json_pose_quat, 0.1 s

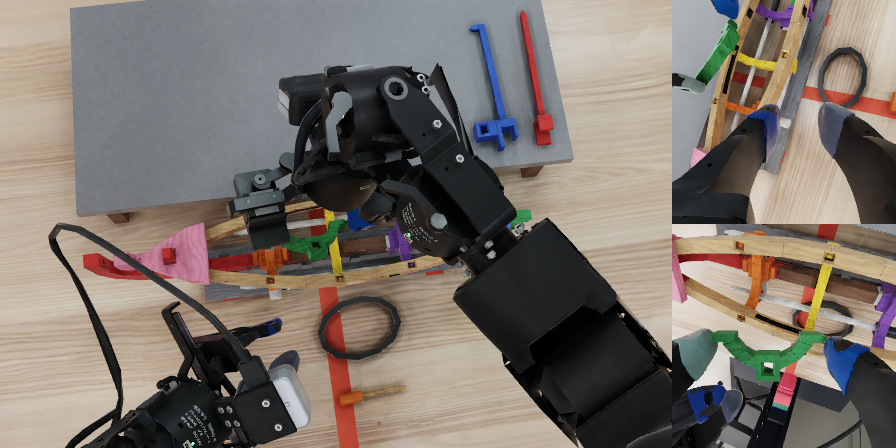R 308 15 153, -11 25 -96, 16 -95 -27, 73. L 214 50 146, 53 -63 -57, -84 -31 -44, 25. Camera 130 14 824, 26 -3 -97, -12 -99 0
{"right": {"position": [0.308, 0.015, 0.153], "rotation": [0.131, -0.987, -0.085, 0.047], "gripper": 0.073}, "left": {"position": [0.214, 0.050, 0.146], "rotation": [0.072, 0.667, -0.584, 0.457], "gripper": 0.025}}

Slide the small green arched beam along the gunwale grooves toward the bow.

{"right": {"position": [0.331, 0.018, 0.155], "rotation": [0.122, -0.988, -0.079, 0.055], "gripper": 0.062}, "left": {"position": [0.224, 0.046, 0.153], "rotation": [0.013, 0.648, -0.607, 0.460]}}
